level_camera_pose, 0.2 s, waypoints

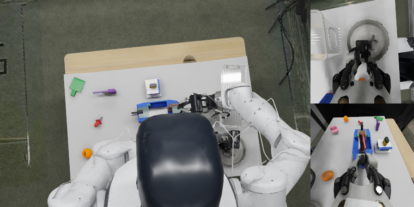R 101 1528 239, -93 35 -9, -10 0 100, 11. L 270 1582 91, 60 80 -3, -4 0 -100, 8. Camera 1625, 0 99 16, 100 0 0
R525882310407535491490500600011 L568896273560580497496500400008

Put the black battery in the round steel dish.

R525882310407535491490500599000 L568895273560580497496500400047
